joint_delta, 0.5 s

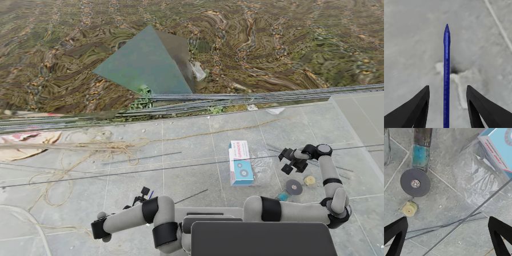R joints -36 87 -30 -88 -18 -58 -70, 380 -453 344, -1 1 -100, 67 75 0, 89. L joints 1 81 -51 -98 51 -4 0, 261 373 28, 48 -17 -86, -35 -94 -1, 40. Camera -108 50 1405, 57 3 -82, 2 -100 -2

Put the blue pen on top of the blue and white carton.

L508481511524491500491497
